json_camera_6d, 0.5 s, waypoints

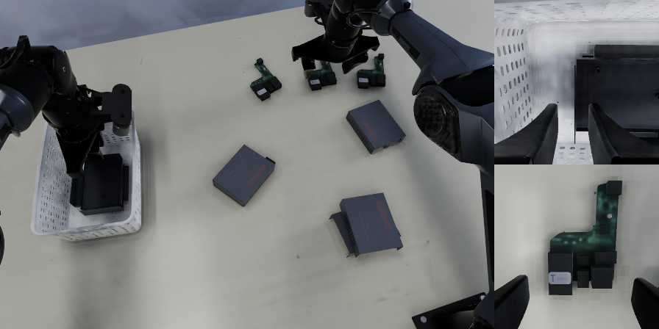R 165 -199 749, -2 30 96, 99 -14 7, 76. L -270 -27 645, 0 43 90, 13 90 -43, 22. Camera 620, 0 -47 -88
{"right": {"position": [0.165, -0.199, 0.749], "rotation": [-0.155, -0.945, 0.288, 0.988, -0.141, 0.069], "gripper": 0.076}, "left": {"position": [-0.270, -0.027, 0.645], "rotation": [0.991, -0.117, 0.061, 0.132, 0.895, -0.426], "gripper": 0.022}}

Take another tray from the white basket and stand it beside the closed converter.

{"right": {"position": [0.165, -0.199, 0.749], "rotation": [-0.155, -0.945, 0.288, 0.988, -0.141, 0.069], "gripper": 0.076}, "left": {"position": [-0.267, -0.015, 0.669], "rotation": [0.990, -0.121, 0.074, 0.141, 0.894, -0.426], "gripper": 0.022}}
